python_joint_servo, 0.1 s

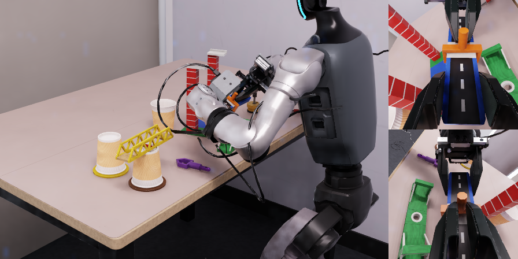R joints -25 -38 20 -21 8 -1 52, 238 3 116, 16 94 -29, 86 1 52, 9. L joints -18 51 -7 -18 -13 -4 -60, 249 53 99, 23 -90 -37, -86 -1 -51, 36. Camera -489 1169 564, 55 -75 -37, -80 -60 1
right.servo_j([-0.428, -0.666, 0.341, -0.368, 0.145, -0.011, 0.907])
right.gripper.move(0.009)
left.servo_j([-0.316, 0.890, -0.128, -0.309, -0.231, -0.070, -1.046])
left.gripper.move(0.036)

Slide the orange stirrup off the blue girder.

right.servo_j([-0.428, -0.666, 0.341, -0.371, 0.145, -0.009, 0.907])
right.gripper.move(0.000)
left.gripper.move(0.024)
